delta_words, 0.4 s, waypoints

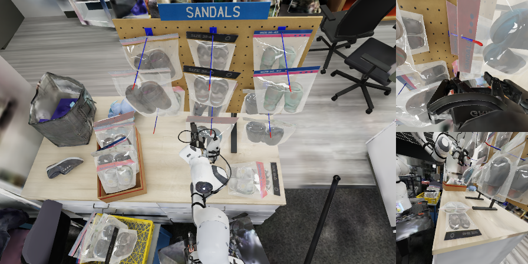R -89 997 585, -16 27 95, -3 96 -28, 73. Camera 1447, -6 87 49, 100 6 0

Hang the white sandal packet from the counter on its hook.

R right 14 down 27 near 60 tipnear 5 cw 5 tipleft 2 close 6
